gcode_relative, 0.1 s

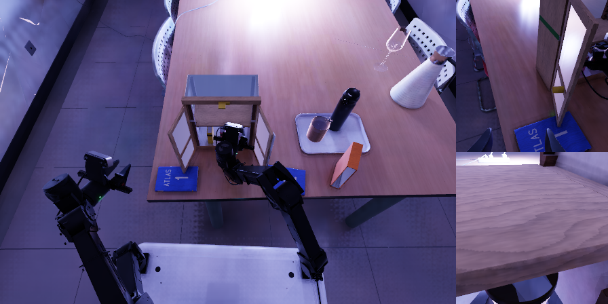R 514 -50 105, 95 -29 -10, -29 -96 0, 35. L 240 308 293, 89 -30 -34, -32 -95 -1, 38. Camera -100 -38 962, 51 3 -86, 3 -100 -2

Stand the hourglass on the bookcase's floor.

T1 G91 G1 X0.0 Y0.0 Z0.0 A0.0 B0.0 C0.0 S53.7
T2 G91 G1 X0.0 Y0.0 Z0.0 A0.0 B0.0 C0.0 S37.9
